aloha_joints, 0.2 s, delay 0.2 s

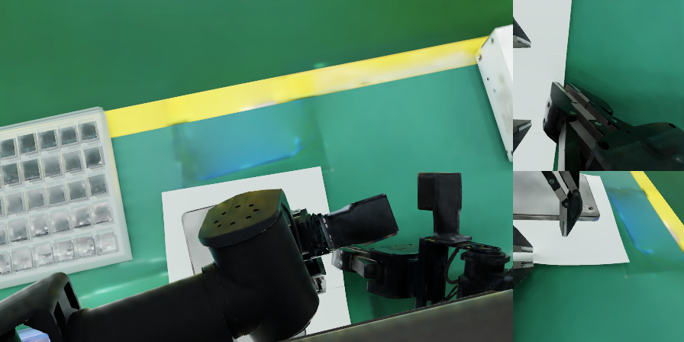R joints 28 -36 21 -114 -74 32 -17, 232 -109 26, 39 53 -75, -3 -81 -59, 9. L joints -27 13 -80 -103 -1 79 -31, 246 -60 18, 1 -24 -97, -100 -6 0, 70. Camera 152 29 907, 24 -5 -97, -21 -98 0
[-0.476, 0.235, -1.394, -1.800, -0.023, 1.384, -0.537, 0.66, 0.484, -0.631, 0.359, -1.988, -1.292, 0.564, -0.302, 0.09]

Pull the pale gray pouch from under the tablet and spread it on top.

[-0.469, 0.231, -1.395, -1.774, -0.025, 1.362, -0.532, 0.65, 0.484, -0.634, 0.355, -1.987, -1.287, 0.561, -0.305, 0.00]
